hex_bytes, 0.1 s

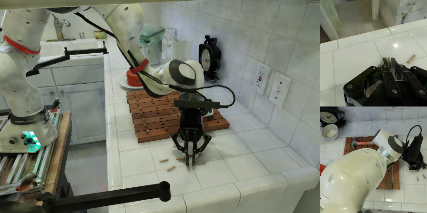R 93 483 466, -7 61 -79, -100 1 9, 15. Camera 500, 0 52 86, 100 0 0

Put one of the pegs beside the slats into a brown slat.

7FC801803800800800D62
